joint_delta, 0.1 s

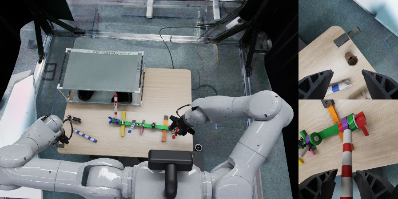R joints 25 -62 -62 -114 -160 11 -22, 274 -61 151, -16 37 -91, -49 -83 -25, 30. L joints -79 -15 130 -96 127 -30 19, 233 555 95, 6 16 -98, 61 77 16, 44. Camera -23 53 1304, 38 2 -92, 5 -100 0

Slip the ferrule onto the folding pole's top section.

R500500500500500500500501 L439468631457331592357501
